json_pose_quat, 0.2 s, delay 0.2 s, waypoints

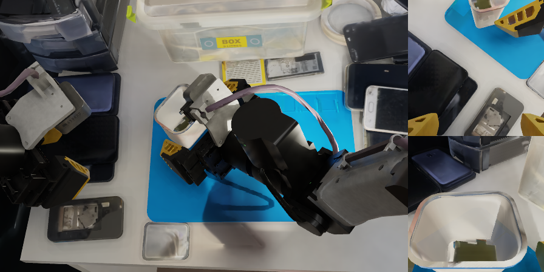R 321 117 52, 57 73 -36, 79 -61 0, 94. L 233 261 138, 32 -37 -87, -75 -66 1, 63. Camera -1 -2 702, 41 15 -90, 6 -99 -13
{"right": {"position": [0.321, 0.117, 0.052], "rotation": [0.246, -0.742, -0.364, -0.507], "gripper": 0.094}, "left": {"position": [0.233, 0.261, 0.138], "rotation": [0.109, 0.881, -0.399, 0.229], "gripper": 0.063}}

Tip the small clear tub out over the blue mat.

{"right": {"position": [0.324, 0.129, 0.043], "rotation": [0.244, -0.745, -0.364, -0.504]}, "left": {"position": [0.237, 0.257, 0.150], "rotation": [0.120, 0.871, -0.407, 0.247], "gripper": 0.062}}
